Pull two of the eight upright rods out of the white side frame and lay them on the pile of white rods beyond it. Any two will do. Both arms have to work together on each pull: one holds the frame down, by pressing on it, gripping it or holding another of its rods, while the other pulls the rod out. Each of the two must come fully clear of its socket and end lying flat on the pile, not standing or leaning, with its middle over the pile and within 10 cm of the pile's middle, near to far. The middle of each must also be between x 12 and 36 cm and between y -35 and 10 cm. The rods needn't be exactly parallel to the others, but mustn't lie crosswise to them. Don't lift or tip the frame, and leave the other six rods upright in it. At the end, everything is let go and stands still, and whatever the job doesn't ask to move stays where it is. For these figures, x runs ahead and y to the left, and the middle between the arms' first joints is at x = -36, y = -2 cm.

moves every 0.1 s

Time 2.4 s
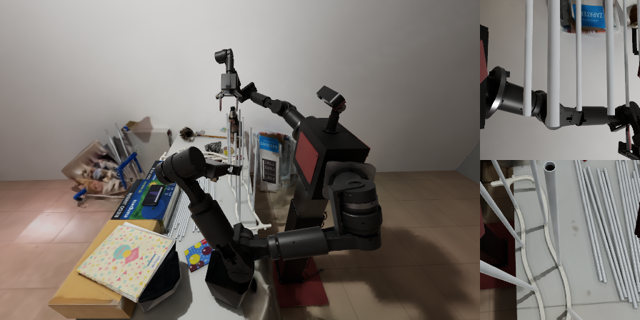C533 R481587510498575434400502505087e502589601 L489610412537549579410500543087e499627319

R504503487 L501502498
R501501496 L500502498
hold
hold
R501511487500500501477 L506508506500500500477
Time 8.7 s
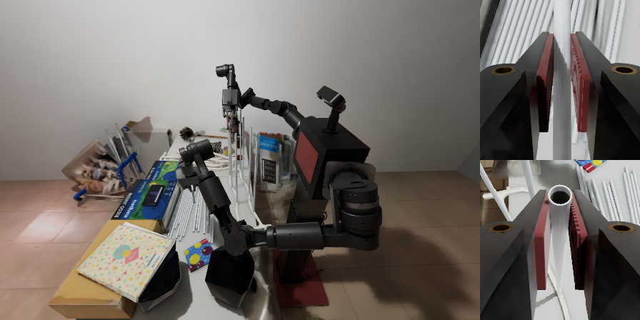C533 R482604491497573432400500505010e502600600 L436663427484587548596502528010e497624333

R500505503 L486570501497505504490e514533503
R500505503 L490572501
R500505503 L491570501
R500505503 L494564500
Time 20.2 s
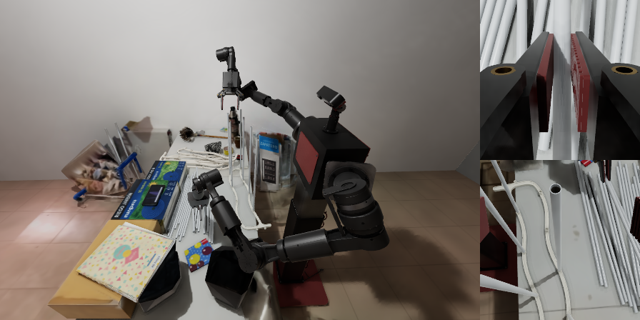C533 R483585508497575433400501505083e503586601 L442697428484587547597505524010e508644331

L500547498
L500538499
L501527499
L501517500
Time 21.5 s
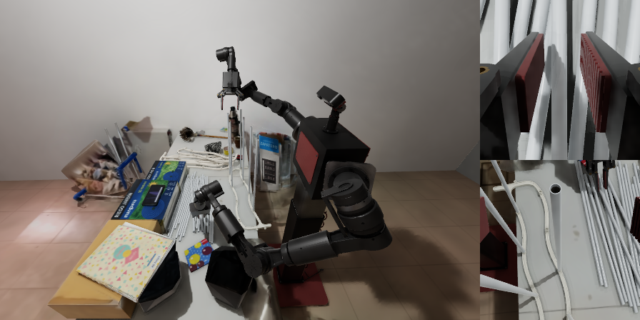C533 R483585508497575433400501505083e503586601 L442708426484587546597504525024e512648329

L502448484500500500512
L503446476500500501540
L505449471500500501535
L507454464500500500540
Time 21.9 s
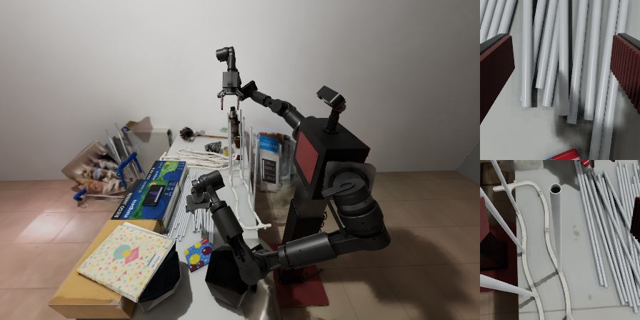C533 R483585508497575433400501505083e503586601 L444689418484587546597504525060e508643323

L508458460500500500525
L506469466500500501515
L505479473500500501506
L503490486
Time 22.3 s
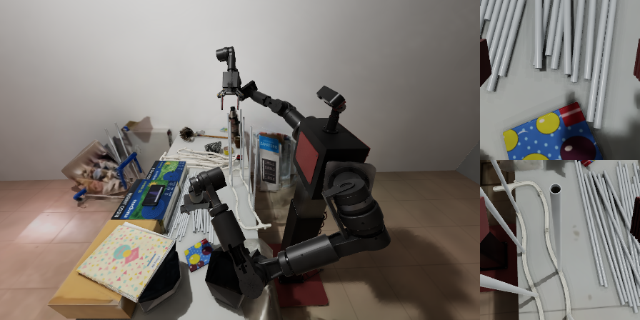C533 R483585508497575433400501505083e503586601 L447675405484587546597505524084e508639314

L501498497
hold
hold
hold
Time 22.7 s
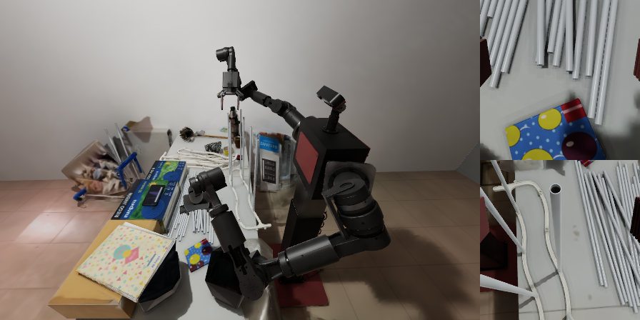C533 R483585508497575433400501505083e503586601 L447674403483587546597505525084e508639313

hold
hold
hold
hold
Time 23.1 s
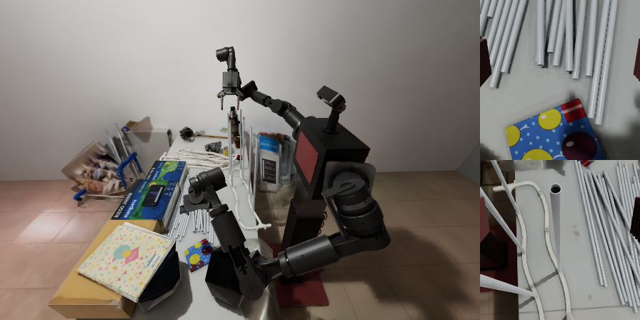C533 R483585508497575433400501505083e503586601 L447674403483587546597505525084e508639313

hold
hold
hold
hold
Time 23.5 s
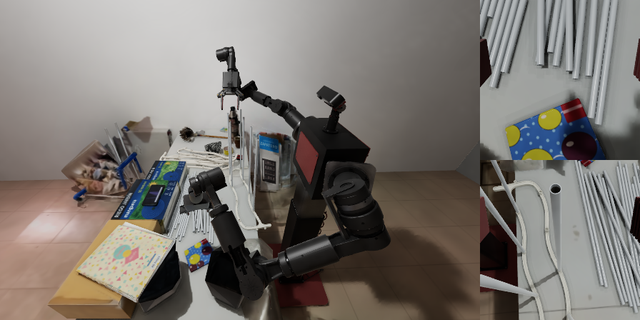C533 R483585508497575433400501505084e503586601 L447674403483587546597505525084e508639313

done
